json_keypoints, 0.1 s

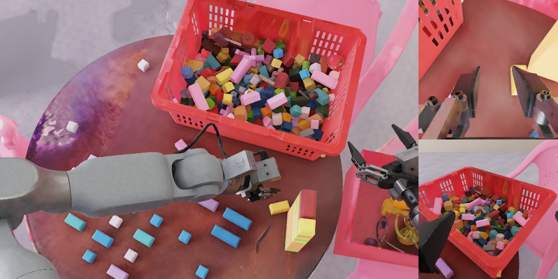R 419 -321 326, 93 28 -25, 29 -96 -1, 98. L 401 -156 97, 11 -64 -76, -99 -15 -1, 36. Camera 74 34 1223, 38 -4 -93, -9 -100 0
{"right": {"points": [307.6, -354.0, 355.9, 402.0, -263.8, 326.5, 435.8, -377.2, 325.6]}, "left": {"points": [388.3, -78.7, 187.8, 373.4, -159.9, 96.4, 428.7, -151.6, 97.1]}}

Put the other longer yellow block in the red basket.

{"left": {"points": [359.9, -78.4, 153.4, 343.3, -158.7, 61.5, 398.2, -151.3, 61.8]}}
